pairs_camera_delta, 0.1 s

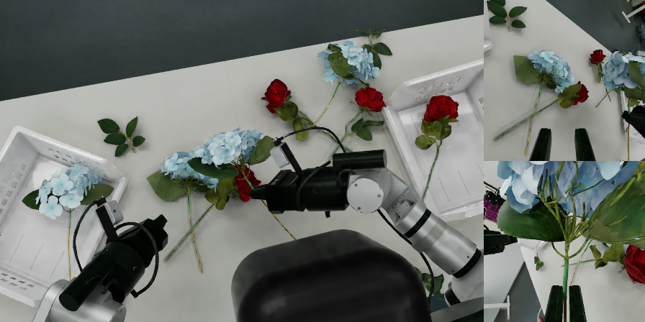R 34 69 969, -88 8 47, 41 -35 84, 4. L -175 132 922, 33 -45 83, 75 -41 -52, 21. Camera 1158, 0 -28 -96

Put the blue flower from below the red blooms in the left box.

R: position x=-44 y=-19 z=-20 rotation rx=-11.2 ry=-7.7 rz=+10.5 grip=-4 | L: position x=+60 y=+5 z=-10 rotation rx=+5.1 ry=+12.4 rz=-1.1 grip=+1
